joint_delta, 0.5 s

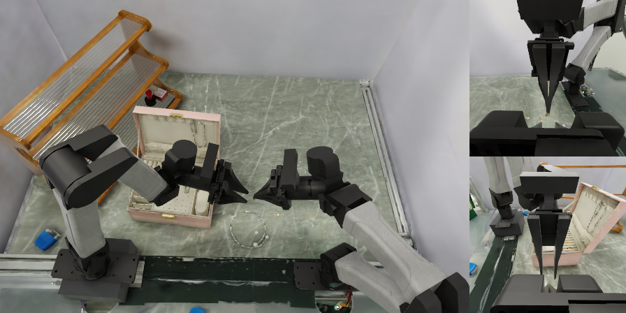R joints 26 49 33 -19 -49 -28, 165 -95 150, 14 91 -38, 99 -16 -1, 0. L joints -43 105 30 61 53 11, 170 -57 137, -16 -98 -15, -99 16 2, 23. Camera -183 -2 922, 52 -3 -85, 1 -100 4

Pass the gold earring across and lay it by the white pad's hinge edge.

R500500500500500501500 L476524524507473488499
